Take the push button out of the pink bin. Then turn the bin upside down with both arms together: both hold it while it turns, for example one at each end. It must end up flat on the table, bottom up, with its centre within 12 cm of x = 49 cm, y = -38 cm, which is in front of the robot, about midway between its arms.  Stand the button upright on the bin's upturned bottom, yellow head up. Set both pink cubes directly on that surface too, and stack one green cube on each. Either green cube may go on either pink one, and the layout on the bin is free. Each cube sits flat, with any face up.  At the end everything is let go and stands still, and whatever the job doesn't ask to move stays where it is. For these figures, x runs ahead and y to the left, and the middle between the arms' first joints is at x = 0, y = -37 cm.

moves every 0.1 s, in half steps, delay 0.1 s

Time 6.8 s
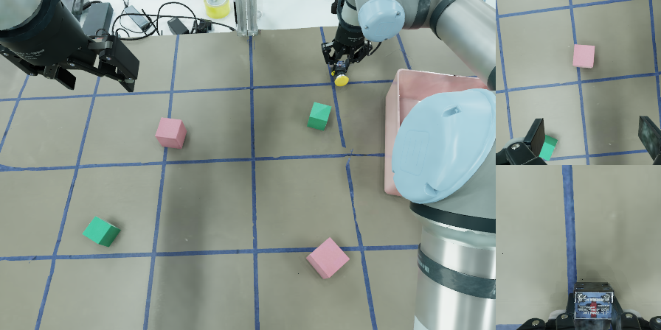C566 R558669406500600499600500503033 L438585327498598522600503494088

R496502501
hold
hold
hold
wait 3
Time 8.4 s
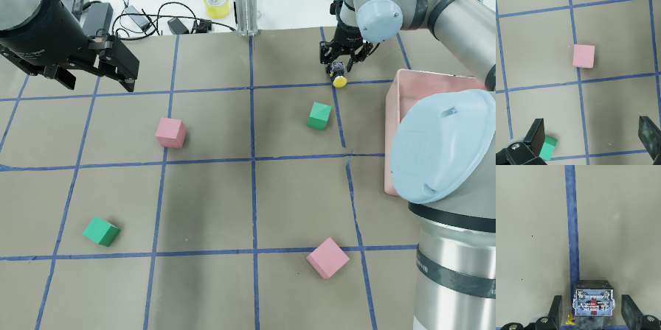C566 R557668406500600500600500503060 L438585327498598522600503494088

R552348403500512500490
R574328364500518500490
R590342330500522500490
R600364307500526500490
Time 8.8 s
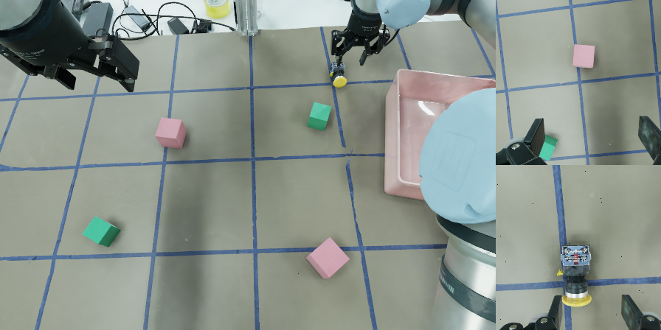C566 R562652397500600500600500498056 L438585327498598522600503494088

R603404298500526500500
R603440298500526500500
R589472325501522502500
R575494352501520502500
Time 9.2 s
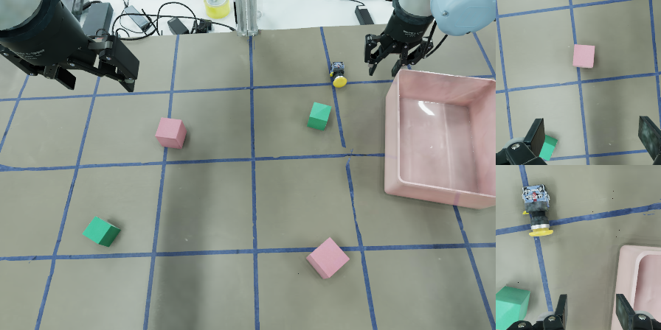C566 R574639374500600499599500488050 L438585327498598522600503494088

R551516396501514502500
R532534432500510500500
R519530461
R509522480
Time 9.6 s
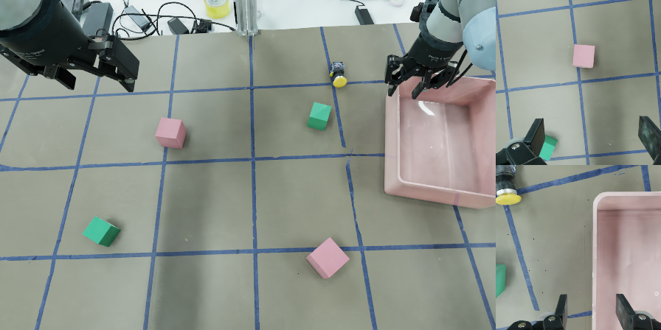C566 R581640360500600500598500481050 L438585327498598522600503494088

R507512489
R503506495
R503502497
hold
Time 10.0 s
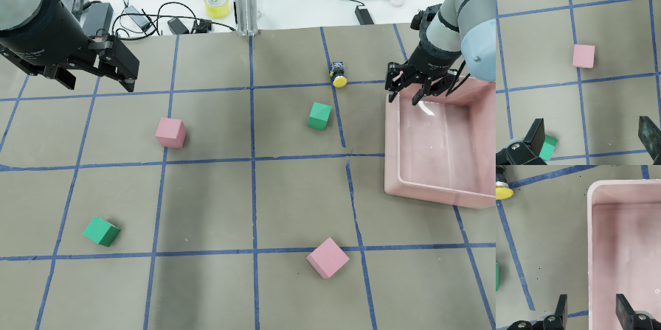C566 R582642358500600499598500480050 L438585327498598522600503494088

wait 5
R497500490
R495500478
R490512454
R484522430
R485548435
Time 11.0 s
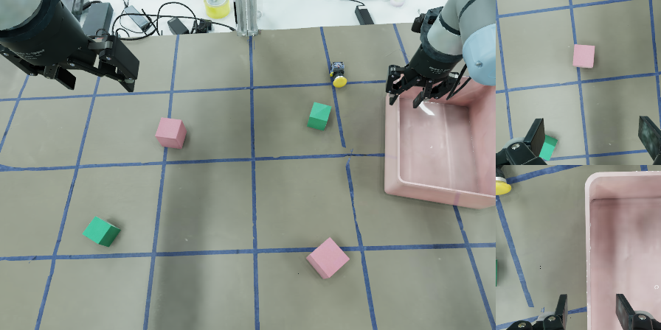C566 R582643355500600500598500480050 L438585327498598522600503494088

R487568446
R491570464
R493564479
R495548488500498500460
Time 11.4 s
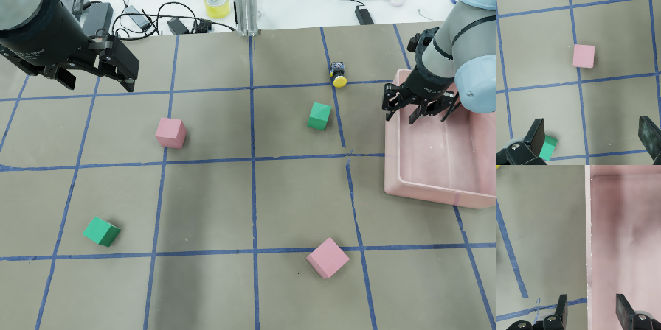C566 R581649348500600500598500480050 L438585327498598522600503494088

R496536495500498500460
R497522497500498500460
R497514500
R497508500500500500465
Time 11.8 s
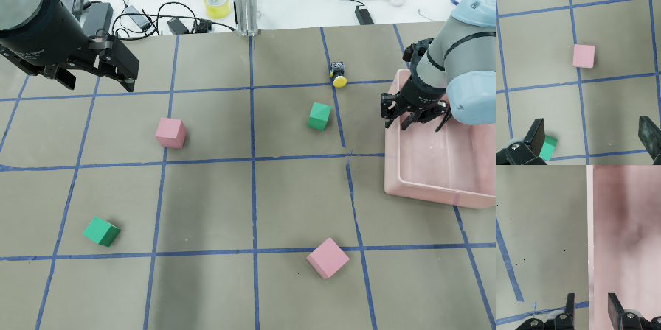C566 R581653347500600500598500480028 L438585327498598522600503494088

R497506500500500500480
R497504500500500500490
R497504500500500500490
R497504500500500500494
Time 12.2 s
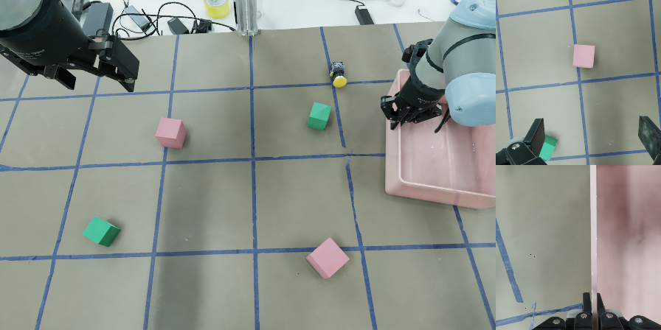C566 R581654347500600500598500480007 L438585327498598522600503494088

R497504500498500501494
R499502498498500501494
R500500500500500500494
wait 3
R500494500 L500504500502504499500
R500490500 L500508500503506500500
R496462498 L497530500512522498500
R492436496500498500494 L496548501520536496500
R464396485500490500494 L493576501531558490500
